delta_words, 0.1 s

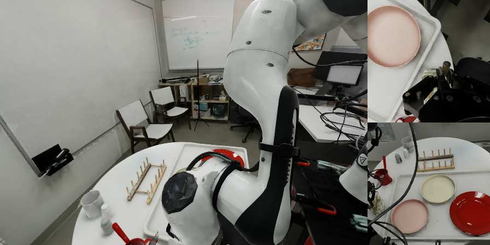R 59 543 194, 25 97 6, 21 0 -98, 14. Camera 670, -3 44 90, 100 7 0

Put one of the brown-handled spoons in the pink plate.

R right 11 up 20 away 1 close 14
